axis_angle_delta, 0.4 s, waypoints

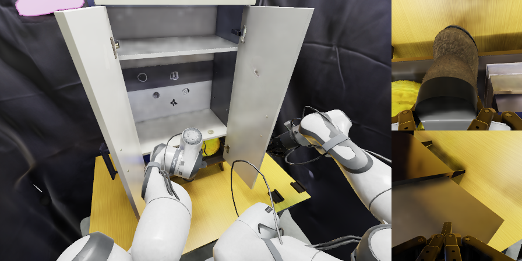R 306 -604 335, 45 48 -75, -67 -38 -64, 0. L 465 -261 262, 52 -10 -85, 10 99 -5, 69. Camera -163 -66 940, 75 -29 -60, -36 -93 0

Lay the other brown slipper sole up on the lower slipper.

right position: 0.0 0.0 0.0; rotation: 0.54 -0.84 0.01 0.1
left position: 0.5 0.1 -0.7; rotation: -0.56 0.58 0.59 0.4; gripper: 3.6
